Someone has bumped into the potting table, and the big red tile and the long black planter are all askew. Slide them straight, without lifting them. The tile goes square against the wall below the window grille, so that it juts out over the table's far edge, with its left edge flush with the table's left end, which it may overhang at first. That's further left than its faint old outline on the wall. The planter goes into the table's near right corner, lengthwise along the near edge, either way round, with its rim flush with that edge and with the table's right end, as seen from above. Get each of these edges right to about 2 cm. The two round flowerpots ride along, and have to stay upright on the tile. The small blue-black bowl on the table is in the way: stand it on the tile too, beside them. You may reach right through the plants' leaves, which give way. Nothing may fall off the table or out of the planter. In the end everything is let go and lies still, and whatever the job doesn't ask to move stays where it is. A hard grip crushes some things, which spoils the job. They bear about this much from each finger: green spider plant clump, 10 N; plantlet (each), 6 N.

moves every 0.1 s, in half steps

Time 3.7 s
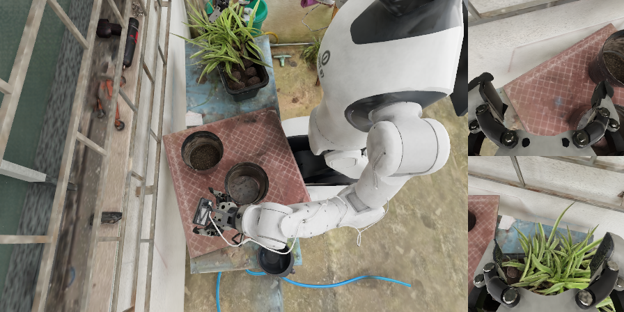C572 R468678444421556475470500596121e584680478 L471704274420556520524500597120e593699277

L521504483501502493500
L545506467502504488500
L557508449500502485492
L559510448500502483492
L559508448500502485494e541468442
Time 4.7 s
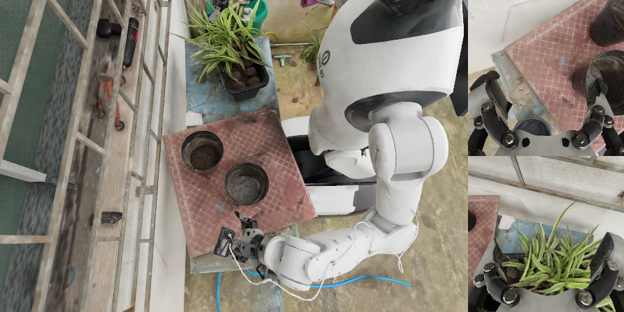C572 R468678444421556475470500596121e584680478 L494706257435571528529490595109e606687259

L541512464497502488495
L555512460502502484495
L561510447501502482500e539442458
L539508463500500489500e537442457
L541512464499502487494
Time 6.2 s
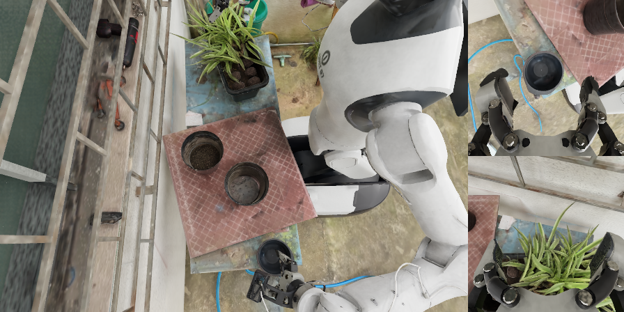C572 R468678444421556475470500596121e584680478 L526711232461585535531477592091e622656241

L524504479500500494500e507450484
L525506481499502492500
L519504488500502494500
L514502488
L513502490501500497500e501470491
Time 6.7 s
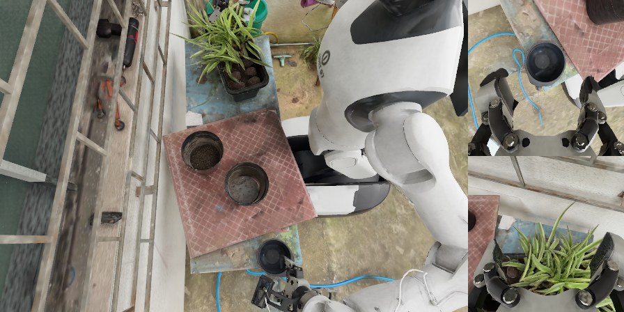C572 R468678444421556475470500596121e584680478 L530712229465587535532476592091e623650239

L513502490502500495500e500464489
L517504489500500494500
L511504491
L505502496
Le499488496
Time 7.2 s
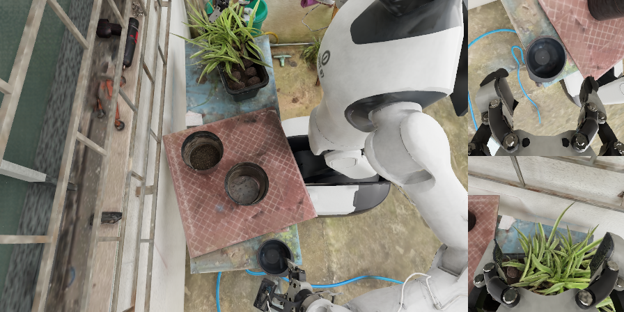C572 R468678444421556475470500596121e584680478 L532712227467587535531475592091e623646238

Le499488496
hold
hold
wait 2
L499522498500504500493
L499544496500506500493
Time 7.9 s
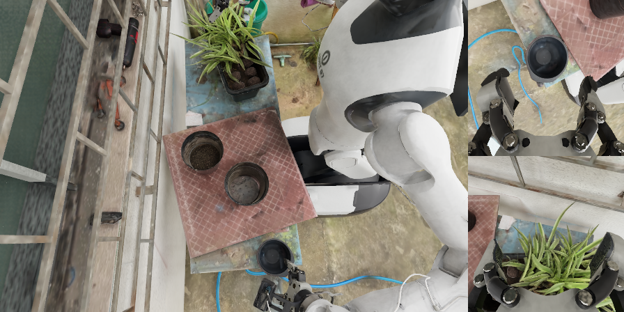C572 R468678444421556475470500596121e584680478 L532713227467588535532475591089e622644238

L497564497502506499486
L495572498502506499489
L497560497502506499493
L497558497500506500489
L494566496500506500490
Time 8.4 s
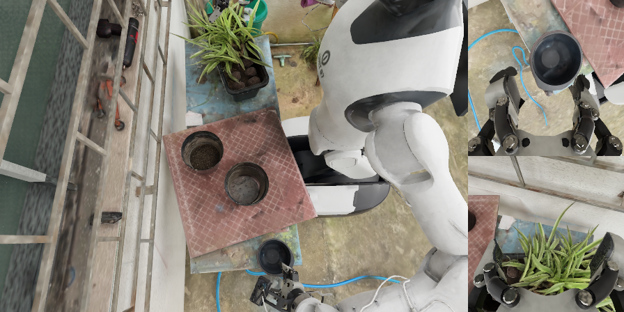C572 R468678444421556475470500596121e584680478 L531731225469588537537475589069e616648235

L496558500502506499493
L495558498502506499489
L492564497500506500489
L497560497499506498493e461502488
L492548501500504500493e462496487
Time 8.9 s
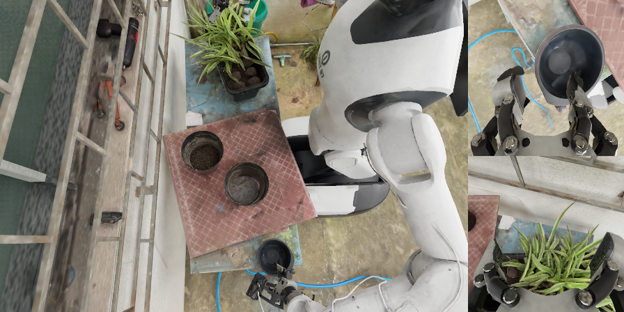C572 R468678444421556475470500596121e584680478 L530746225472587539542474587055e608651234

L496542500499504498494
L497538503
L493528503
L491522506e481500495
L492516507e480490493
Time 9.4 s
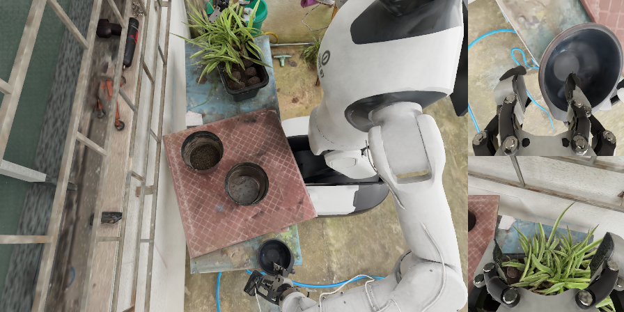C572 R468678444421556475470500596121e584680478 L529754226472588540543474587050e603654233

L496514506
L496514506
L493512505
L495512504e486496497
L495512504e484490493
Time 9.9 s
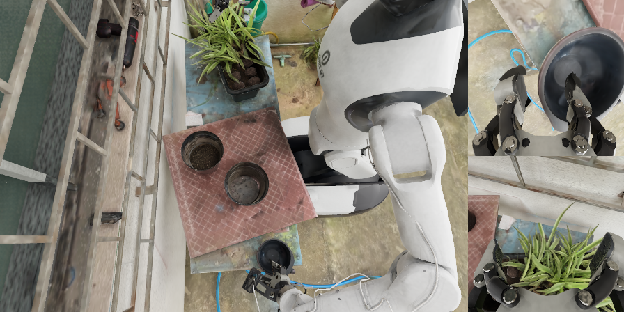C572 R468678444421556475470500596121e584680478 L528757227473588540543474587050e600654233

L500506500500502500460
L500500500500502500460
L499498498498500501461
L498500501500500500481
L501500502500500500492
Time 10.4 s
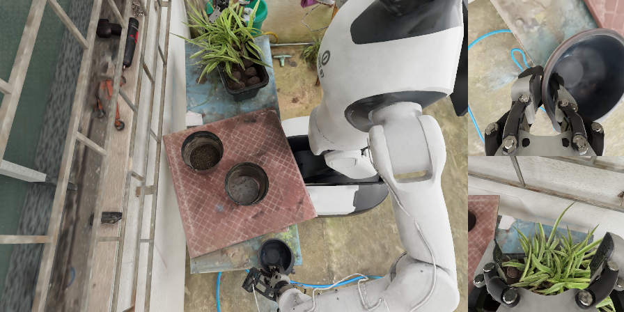C572 R468678444421556475470500596121e584680478 L528757227473588540543474586008e599653232

L500500500500500500493
L500500500500500500493
hold
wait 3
L500484500
L500466500
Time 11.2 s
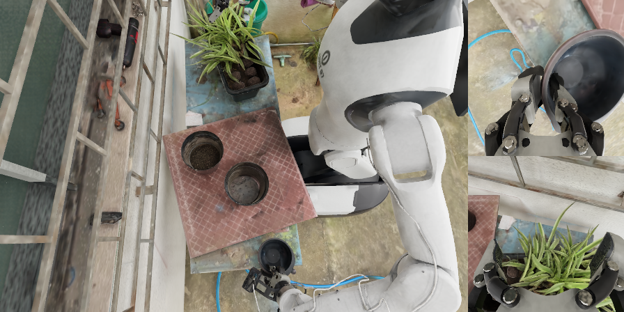C572 R468678444421556475470500596121e584680478 L528755227473587540543474586007e599650231

L494448502
L493442505
L471458520e469438487
L454476531e450452488
L464488528
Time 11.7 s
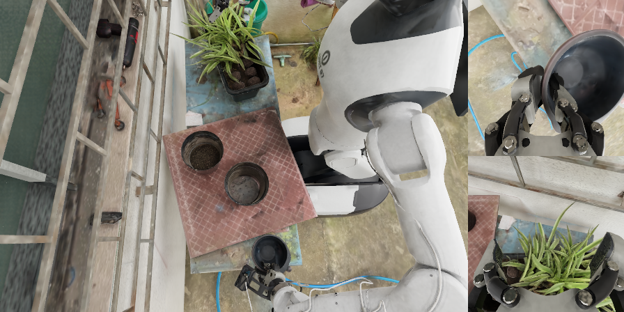C572 R468678444421556475470500596121e584680478 L521745231473588540543474587007e594639229

L457494528
L444498533
L428494542
L420492543502500506493
L423492540
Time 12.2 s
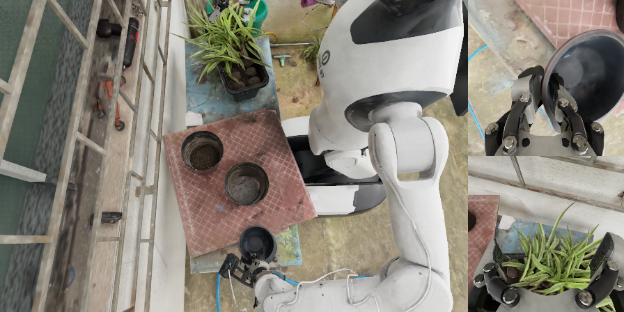C572 R468678444421556475470500596121e584680478 L509746239474588539543474586007e591650231

L425492539
L427494538
L428496540
L430494539
L430494539
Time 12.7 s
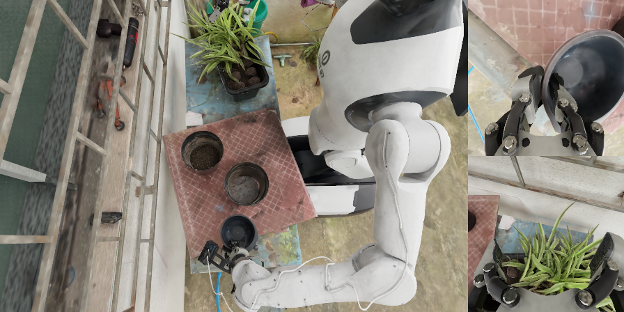C572 R468678444421556475470500596121e584680478 L493746248474588540543474586007e582663236

L430494539
L431494538
L431496538
L433498536
L441496535
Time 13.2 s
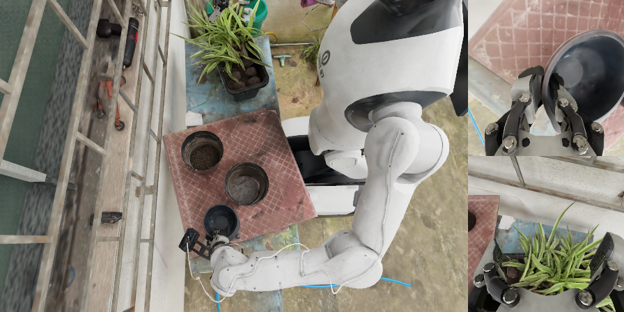C572 R468678444421556475470500596121e584680478 L477746258473588540544474586007e570671243

L461496520
L471506514
L475514512
L474514517
L480508510
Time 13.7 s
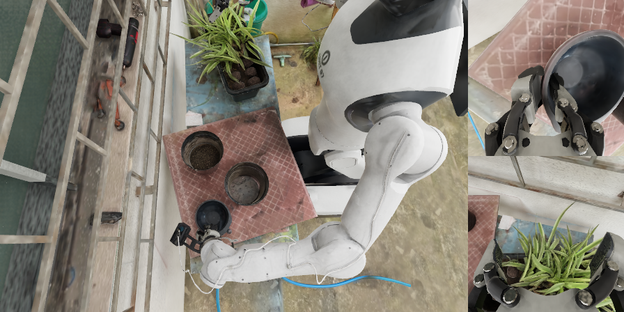C572 R468678444421556475470500596121e584680478 L470748261473588540543474586007e563673247

L491510504
L496512501
L498514501
L496514501
L498514501
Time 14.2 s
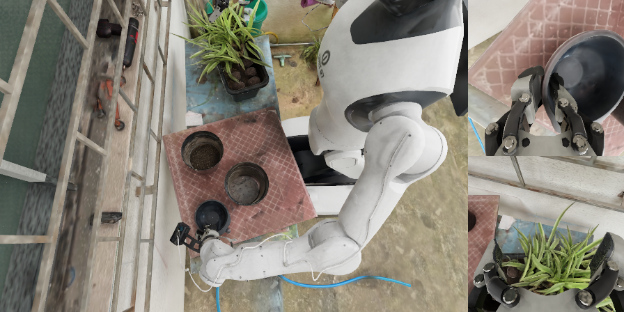C572 R468678444421556475470500596121e584680478 L470751262473588540543474586007e561674249

L498512501
L498508501
L498504501
hold
hold
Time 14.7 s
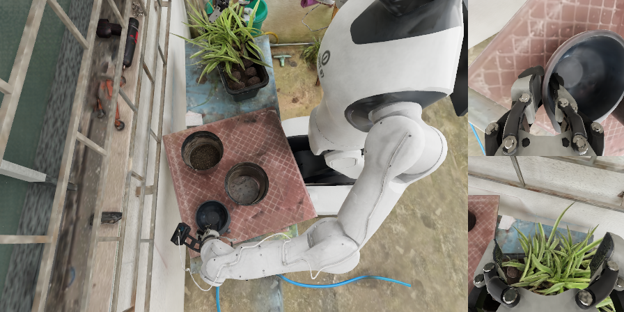C572 R468678444421556475470500596121e583680478 L470753262473588540543474586007e561675249

hold
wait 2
L500500500500500500533
L500500500500500500533
R498514479500500496494 L504480494497504503526
R496530458498498490494 L507460491494510507508
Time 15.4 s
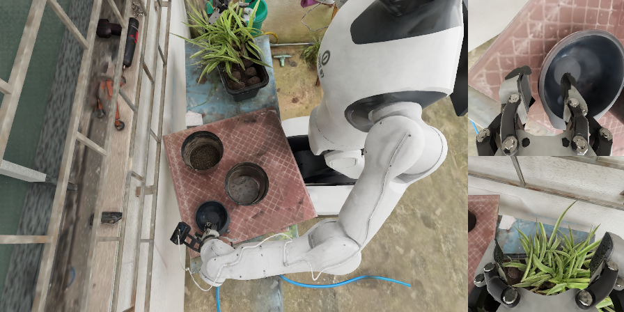C572 R468680441422558475471501596118e582680478 L470750261472588539546476586038e562674248

R493538440499496487487 L518452486492514507500
R492540438498498486490e463484509 L529454491491514506500
R493538440499498487493e462486507 L533460491493514505500
R493536445499496487490 L550474497493512505500
R493536445499496487490 L569486500493512505500
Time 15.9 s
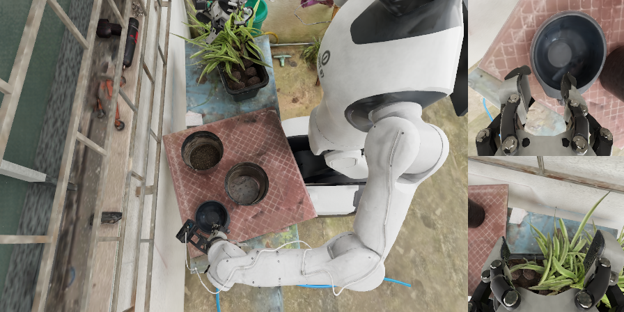C572 R466690427430566473470506595102e574678478 L477740259471588537557484581039e572667240

R492536443499498487493 L581494504493514505500
R494524459499498492500 L557498503494510502500
R494522459499498492491e471498492 L559498502494510502500
R492530454498498490491e463498489 L566494504493510505500
R492538443499496487494 L582494499491512504500
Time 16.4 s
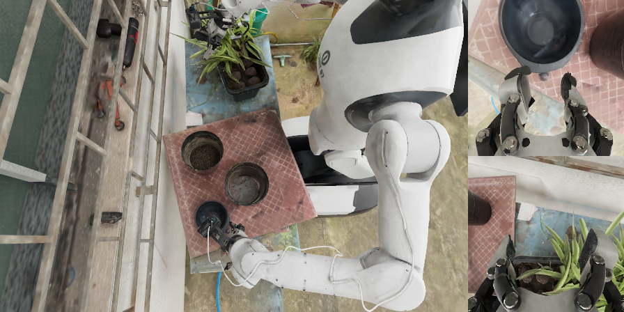C572 R465698416437573472469510595091e565680474 L492738260469588536565492576039e585655233

R493524462499498492500 L559500502494510500500
R494522459499498492490 L560502504494510500500
R494530453498500490490 L567498510493512505500
R494538438497498488493e458502476 L581498508491514504500
R495524461499498492500e471490492 L563506507493510499500
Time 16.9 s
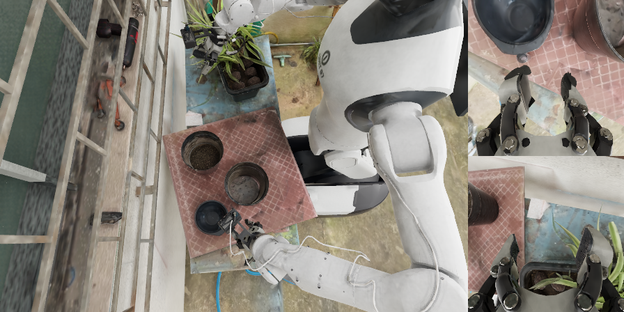C572 R464706404444577470469514594081e557682468 L505735262466588534571499571039e585628228

R497508486 L545514499493508492500
R495514476500500496491 L549510508497508497500
R495532455500500489491 L561504517493512505500
R494540438498496486494 L579504520491514504500
R492538438497498486490e459498467 L580506526493514503500
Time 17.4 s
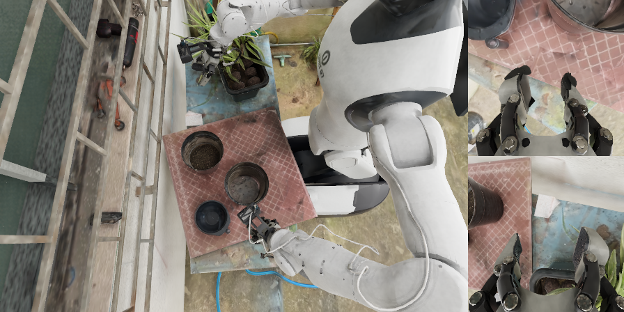C572 R463712395451581469470517594072e551683463 L519737265468589532577505563039e577612231

R491538439497498486490e459494469 L575510530493514505500
R491540441499498487493 L574510533493514505500
R493540445499498487489 L571512538493512505500
R495542450499498487491 L570516541493512503500
R494542453499498487494 L572520544494512502500
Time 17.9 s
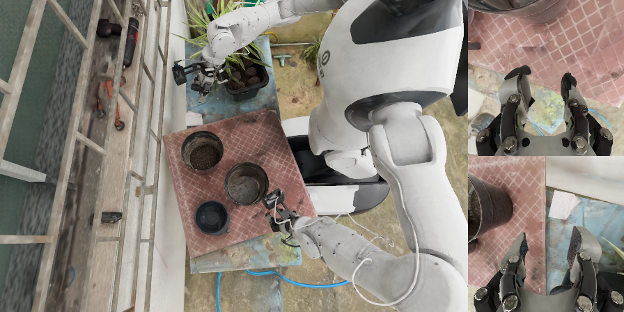C572 R461723382461586467471522593056e543684454 L535740274466589530584514553039e576609232

R496528469499498492500e477492481 L548514528498508501500
R498528475500498494495e483492490 L548514528498508501500
R495538478500500496495 L553516535493510505500
R498548468500500494500 L569520548494512502500
R501534476 L548514533498506501500
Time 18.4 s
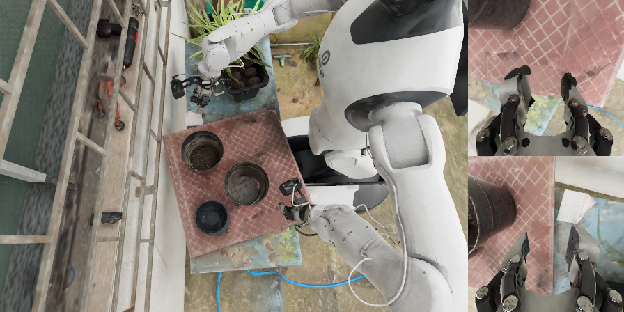C572 R460731375466588466472524593052e540684448 L547743282465589530588520544039e577615231

R501536482 L546514529496506501500
R500544485 L555518534493510505500
R503556481 L569520548494510502500
R504540488 L549514530498506501500
R504542490 L547514531498506501500
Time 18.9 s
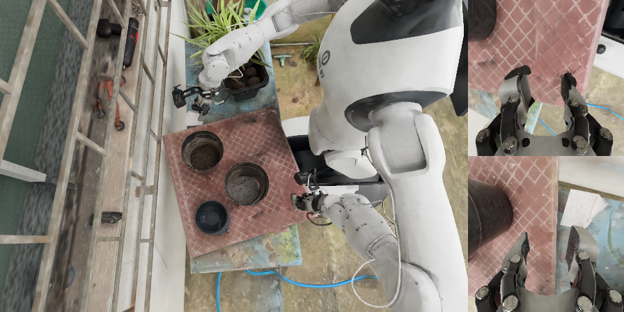C572 R460740371466588466472524593052e540687444 L558747290464589529590526535039e582624229

R503550490 L549518532493510505500
R507556491 L555520536494508502500
R506540493 L540514525498506501500
R504534494 L525522514
R501532493 L514528503
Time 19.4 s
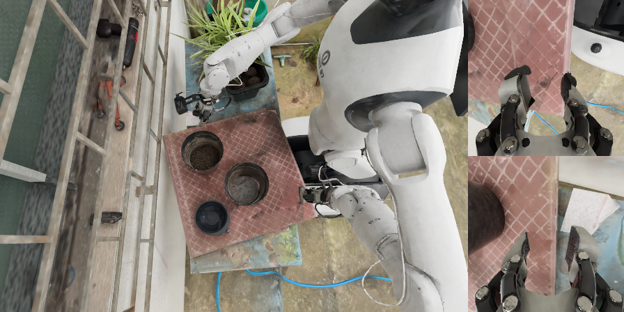C572 R460750370466588466472524593052e542689441 L566751296463588529591529529039e591633228

R504532494 L509528501
R504526494 L506522500
R505522496 L504518500
R503518497 L504516500
R503516497 L502514499498500501500
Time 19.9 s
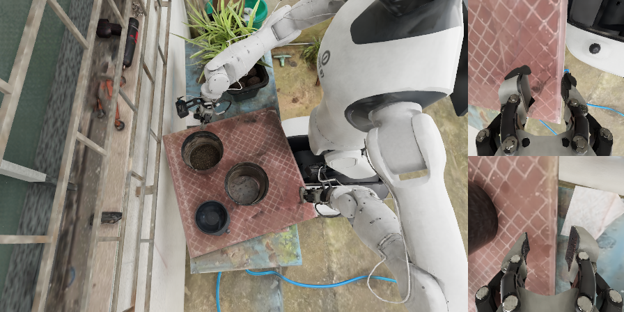C572 R460755369466588467472524593052e542690439 L568756297463588529591529529039e596639229

R502514495 L504514499
R502516495 L504514500
R503514497 L504512500
R504508499 L502506499
R504504499
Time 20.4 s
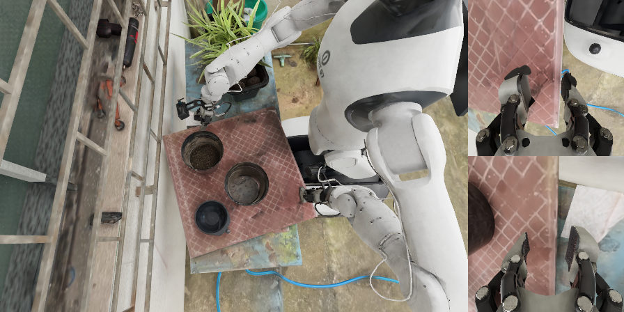C572 R460758369466588467472524593052e542691438 L568758297463588528591529529039e599641229

R501502497
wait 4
R503504501 L503502497
R504506500 L506506493
R507508501 L510506492
R507508501 L511506491
R506508504 L510508492
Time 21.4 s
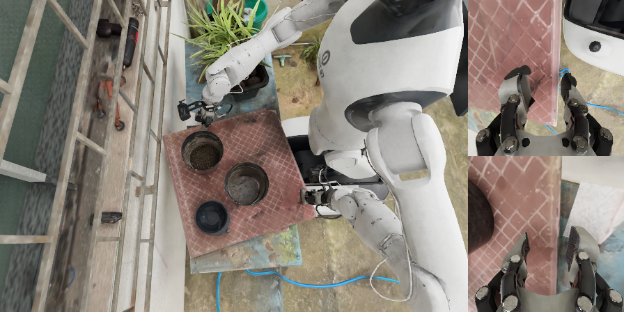C572 R461759368466588466471525593052e543691438 L569760295463589528591529528039e599641229

R507508506 L510508492
R507508506 L510506492
R506508504 L510506492
R504508505 L507506491
R504508505 L507508491
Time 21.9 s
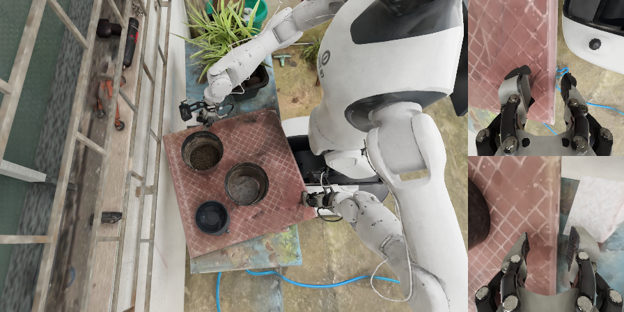C572 R462761368466588466471525593052e544692438 L571761293463589528591529528039e599641229

R507508506 L507508491
R507508506 L508506493
R507508506 L508506493
R504508505 L510506492
R506508504 L507508491
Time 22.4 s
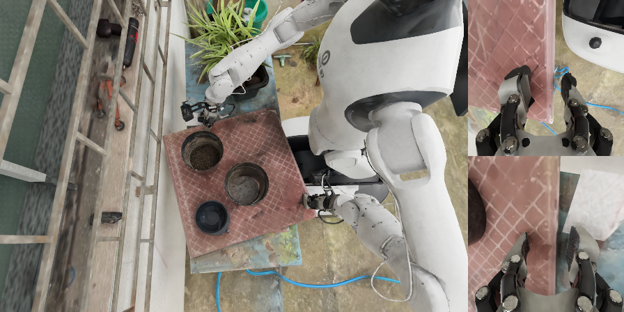C572 R463762369466588466471525593052e545693439 L572763292462588529591530528040e599641229

R500500500 L500500500
L500500500500500500500
L500498500
hold
R503504503
